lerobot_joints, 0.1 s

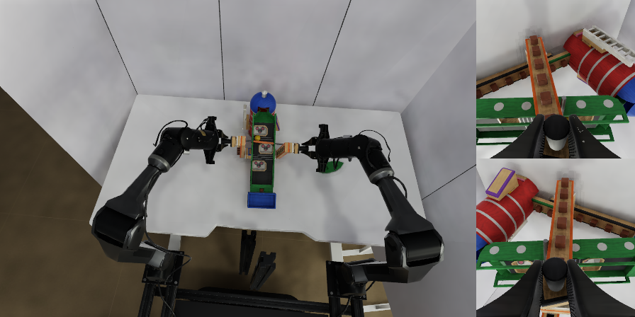R joints 13 83 -71 31 51 82, 347 -139 211, 41 52 -75, -87 -1 -49, 18. L joints -19 81 -71 -23 46 -91, 351 129 216, 48 -47 -74, 85 2 53, 17. Camera -149 49 993, 49 3 -87, 7 -100 1
{"right_j1.pos": 12.7, "right_j2.pos": 83.4, "right_j3.pos": -71.3, "right_j4.pos": 30.6, "right_j5.pos": 51.5, "right_j6.pos": 81.7, "right_grip.pos": 18, "left_j1.pos": -18.7, "left_j2.pos": 81.2, "left_j3.pos": -71.2, "left_j4.pos": -22.6, "left_j5.pos": 46.3, "left_j6.pos": -90.5, "left_grip.pos": 17}

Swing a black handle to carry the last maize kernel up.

{"right_j1.pos": 12.6, "right_j2.pos": 83.3, "right_j3.pos": -70.4, "right_j4.pos": 30.8, "right_j5.pos": 53.4, "right_j6.pos": 80.9, "right_grip.pos": 0, "left_j1.pos": -18.4, "left_j2.pos": 81.8, "left_j3.pos": -71.4, "left_j4.pos": -23.0, "left_j5.pos": 45.2, "left_j6.pos": -89.9, "left_grip.pos": 0}
